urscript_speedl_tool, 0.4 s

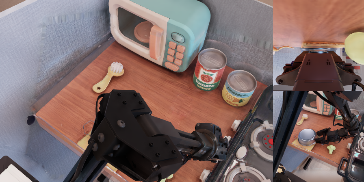R 6 564 279, -85 43 32, -35 1 -94, 36. Camera 596, 0 81 58, 100 0 0

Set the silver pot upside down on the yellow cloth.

speedl(in_tool([0.001, 0.000, 0.001, 0.00, 0.00, 0.00]), a=5)
rq_move(0)
